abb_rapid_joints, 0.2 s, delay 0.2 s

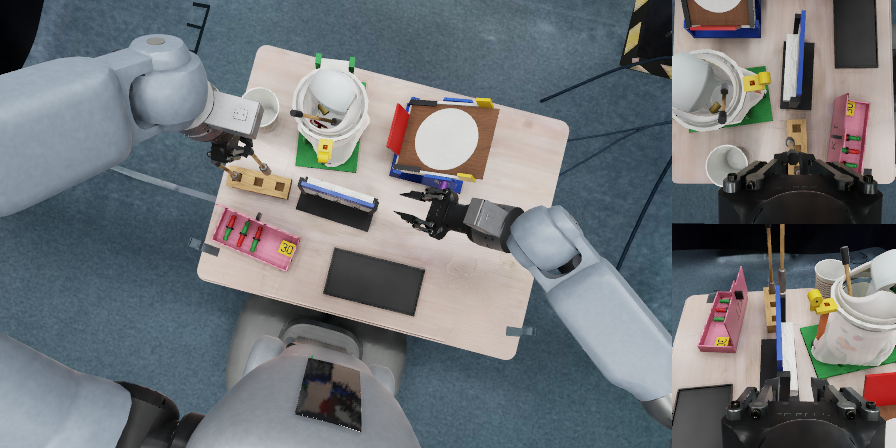R joints -6 28 -47 109 37 -24 -39, 384 -67 221, 7 67 -74, 100 -9 1, 34. L joints -87 -54 135 -111 -65 19 44, 395 226 331, -1 -14 -99, -100 0 1, 13. Camera 273 36 1138, 4 1 -100, 26 -97 0
T_ROB_R: MoveAbsJ [-6.4,27.9,-46.9,109.4,37.4,-23.8,-39.2], vmax, fine, tool0;
T_ROB_R: g_MoveTo 33.6;
T_ROB_L: MoveAbsJ [-86.9,-54.1,135.2,-111.0,-65.3,18.7,44.3], vmax, fine, tool0;
T_ROB_L: g_MoveTo 12.9;

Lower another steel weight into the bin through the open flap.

T_ROB_R: g_MoveTo 34.2;
T_ROB_L: MoveAbsJ [-87.1,-62.1,127.5,-99.8,-71.0,20.5,54.6], vmax, fine, tool0;
T_ROB_L: g_MoveTo 0.0;
